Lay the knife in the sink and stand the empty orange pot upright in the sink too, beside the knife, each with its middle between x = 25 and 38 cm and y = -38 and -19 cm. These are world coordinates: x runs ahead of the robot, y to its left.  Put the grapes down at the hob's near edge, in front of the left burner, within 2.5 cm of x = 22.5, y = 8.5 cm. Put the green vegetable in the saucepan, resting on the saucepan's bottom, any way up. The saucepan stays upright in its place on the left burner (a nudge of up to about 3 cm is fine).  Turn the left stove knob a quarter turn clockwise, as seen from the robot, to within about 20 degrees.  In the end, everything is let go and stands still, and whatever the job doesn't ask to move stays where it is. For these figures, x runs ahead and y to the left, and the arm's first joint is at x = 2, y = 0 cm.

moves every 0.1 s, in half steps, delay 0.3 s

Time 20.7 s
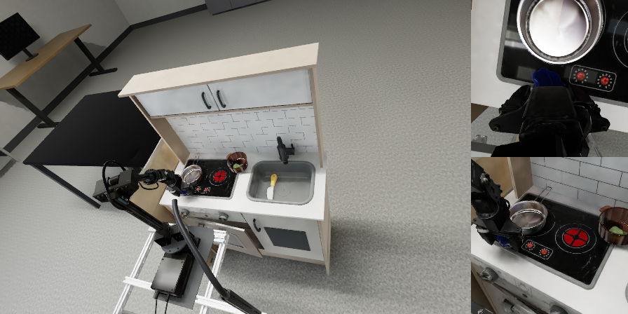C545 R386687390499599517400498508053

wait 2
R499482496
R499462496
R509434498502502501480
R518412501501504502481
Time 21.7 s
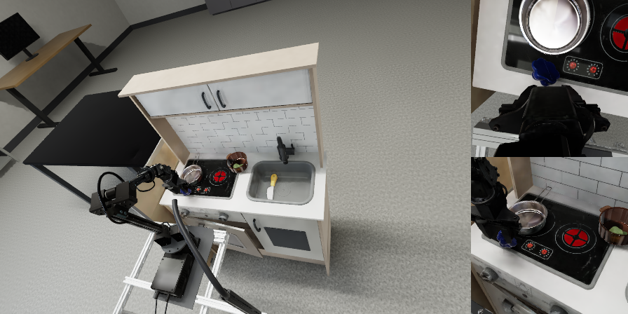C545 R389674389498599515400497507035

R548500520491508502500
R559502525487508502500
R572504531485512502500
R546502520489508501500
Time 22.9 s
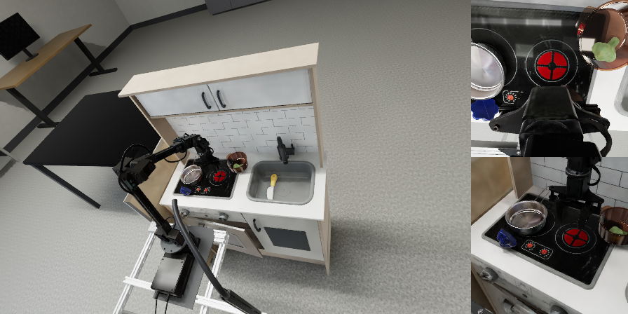C545 R420676405495600492403497523034

R544502513490504499500
R544500515489504501500
R545500517492504500500
R540500512492504500500
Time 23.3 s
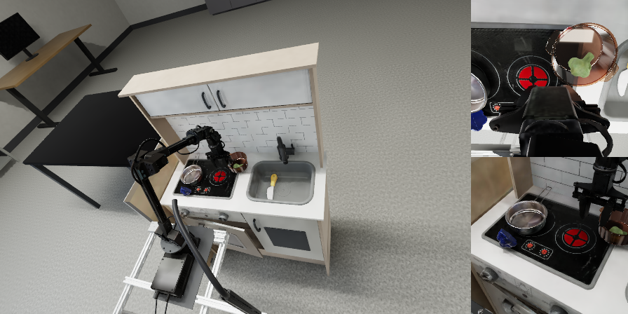C545 R429676409493599485404498527034

R533498509494502498500
R524498505
R520498502494502498500
R520496502
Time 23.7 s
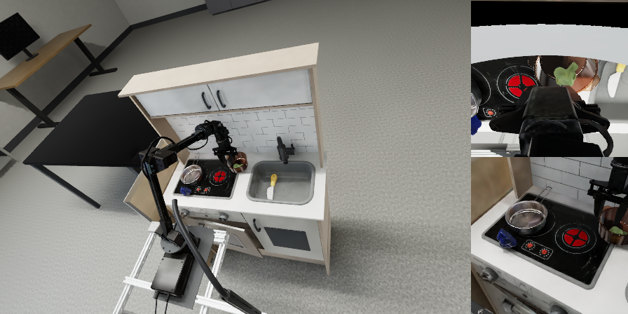C545 R436677412492598481404498529034

R522498502496502499500
R522496502494502498500
R522496502494502498500
R516496503
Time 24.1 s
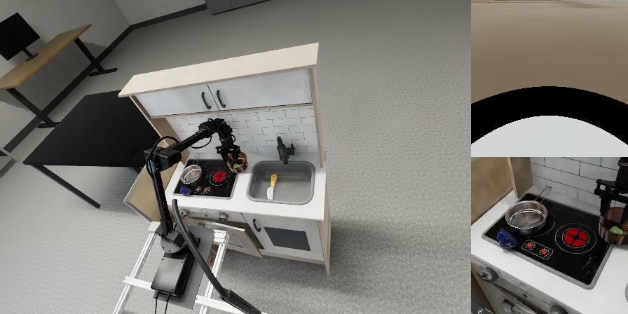C545 R439677413492597479405498530034

R511496499
R509496496
R509496496
R509496496
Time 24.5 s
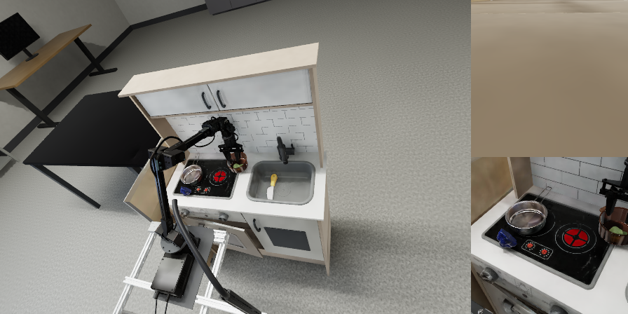C545 R440678414491597477405499531034

R505496497
hold
hold
hold
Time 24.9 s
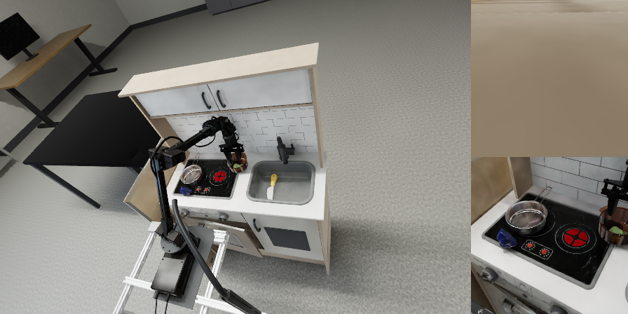C545 R441677414492597477405500531034

R501512496
R498528493
R498536493
R495542488
R496536491
R496528491
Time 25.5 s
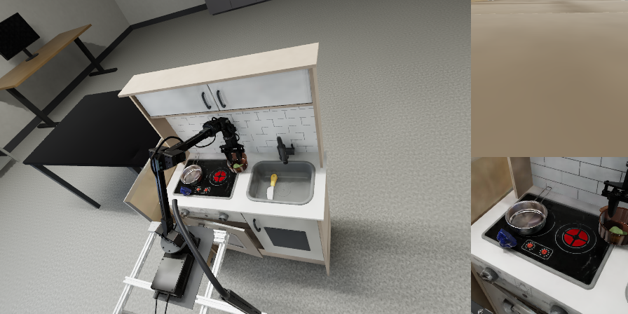C545 R441680414492597477405500531034

R497522495
R497518495
R499512498500500500466
R499508498500502500466
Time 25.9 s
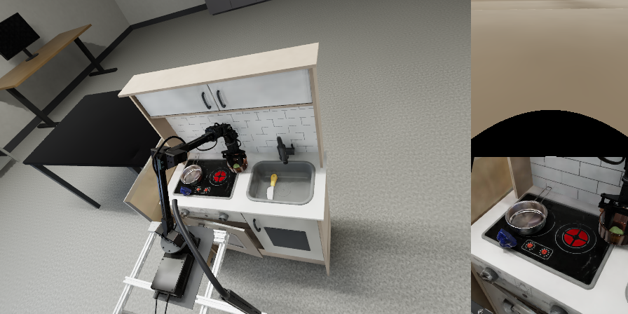C545 R441685412492597477405500531034

R499506498500500500472
R499504498500500500473
R499506498500500500473
R499506498
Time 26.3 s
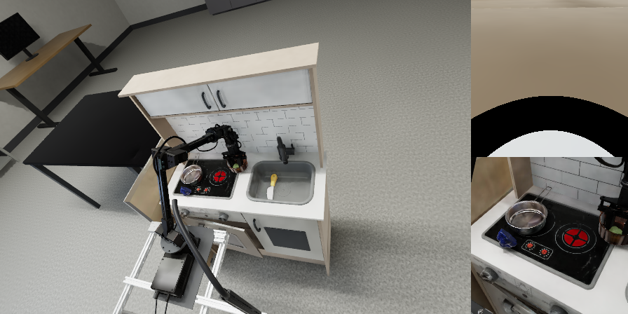C545 R441686412492597476405500531028

R499490502
R500472508
R502448513
R503430520502500499490
R503438520
R501450517
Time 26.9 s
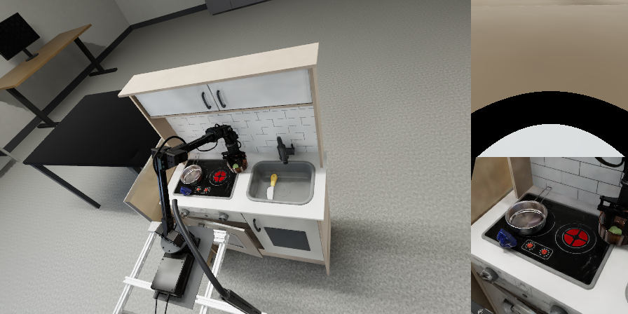C545 R441684412491596474405499531028

R499472510
R498484506
R497490503
R497490503
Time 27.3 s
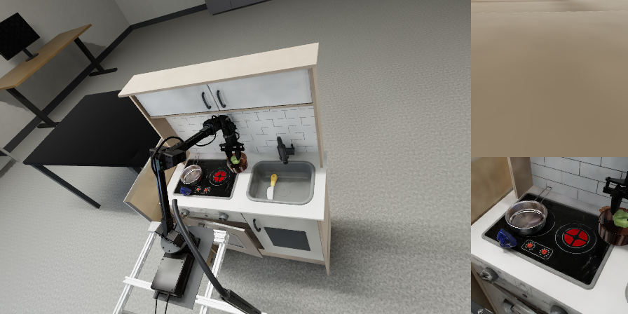C545 R442676414492597476405500531028

R497490503
R497490503
R498494501
R498496501
hold
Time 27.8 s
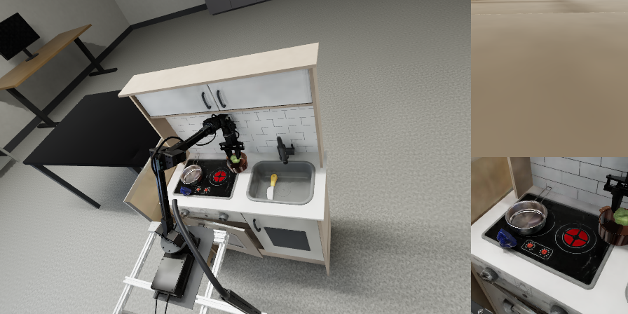C545 R442675415492597476405500531028

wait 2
R482500499500498500490
R468500497500496500490
R444500498502490501490
R430504498502490501490
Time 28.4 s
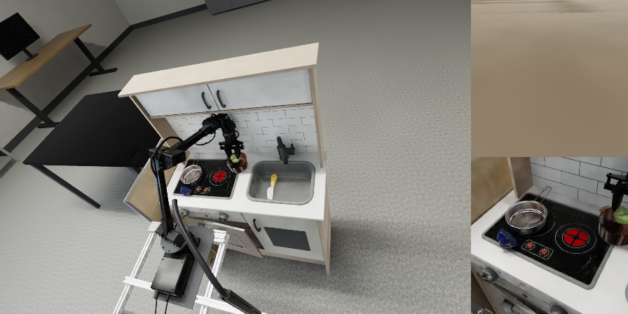C545 R442674415492597476405500531028

R442502498500492500490
R440502497500492500490
R432504497502492501490
R426504495501490502490
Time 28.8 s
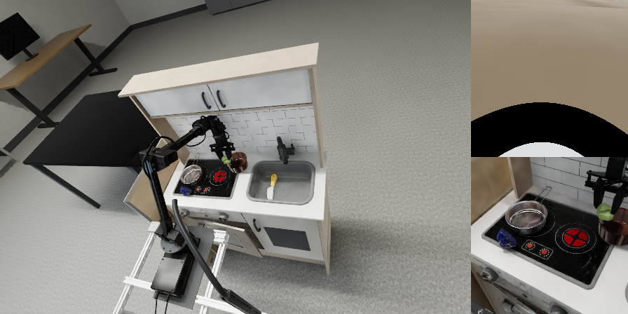C545 R430673414494597475403500523028

R424504497501490502490
R424504497500492500490
R426502497502490501490
R424504497501488502490
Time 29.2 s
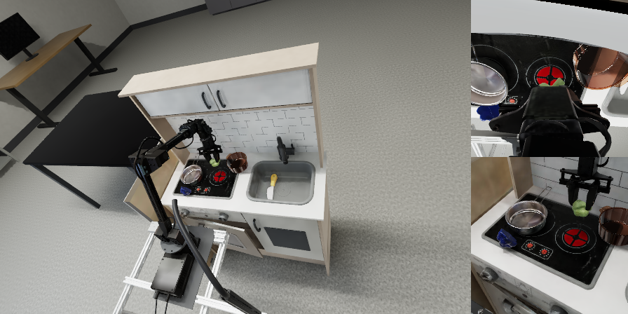C545 R417673413496597475401500517028

R424504497501490502490
R426506495500492500490
R431518495500492500490
R441532495499492502490
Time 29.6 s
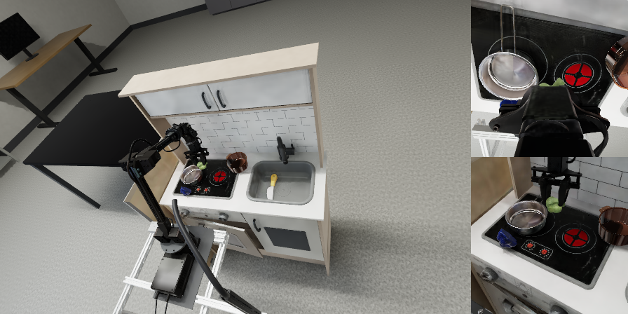C545 R403673413497597475400500510028

R452536494499494502490
R470526495
R487528496
R497534497
